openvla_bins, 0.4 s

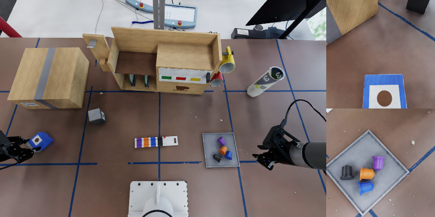R 400 182 642, -15 23 96, 64 -71 28, 43. L -626 176 746, 32 -4 95, 74 63 -22, 57. Camera 811, 2 -34 -94

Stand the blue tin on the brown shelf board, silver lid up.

128 128 128 128 128 128 126 132 121 112 129 126 133 48
